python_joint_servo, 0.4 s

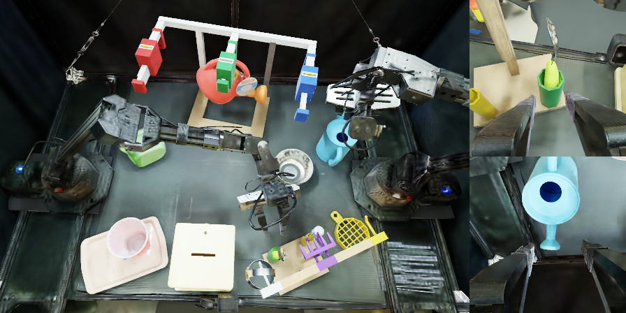R joints -22 -28 25 -12 97 -102, 120 -304 241, 17 -16 -97, 18 98 -13, 44. L joints 3 44 -27 -63 70 98, -160 -112 115, -84 -20 -51, -24 97 1, 28. Camera -317 -1 840, 45 -1 -89, 2 -100 2
right.servo_j([-0.381, -0.489, 0.432, -0.208, 1.700, -1.781])
right.gripper.move(0.044)
left.servo_j([0.048, 0.765, -0.470, -1.096, 1.225, 1.710])
left.gripper.move(0.028)

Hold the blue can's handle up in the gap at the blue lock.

right.servo_j([-0.607, -0.434, 0.520, -0.221, 1.583, -1.871])
right.gripper.move(0.045)
left.servo_j([0.046, 0.738, -0.464, -1.093, 1.228, 1.714])
left.gripper.move(0.029)
